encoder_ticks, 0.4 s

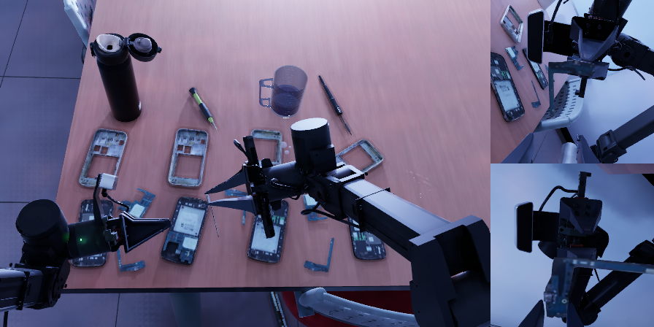R joints 16 109 68 3 -76 109, 351 -24 171, -11 98 -15, -83 -18 -53, 14. L joints -13 107 38 65 68 -57, 325 66 136, 16 -99 -1, -47 -9 88, 30. Camera 1 4 868, 51 -10 -86, -10 -99 6
2235,3284,2818,2083,1185,3285,14,1895,3265,2486,2791,2827,1405,30

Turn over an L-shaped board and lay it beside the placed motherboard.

2263,3309,2763,2423,1158,3523,8,1895,3265,2486,2798,2827,1405,29
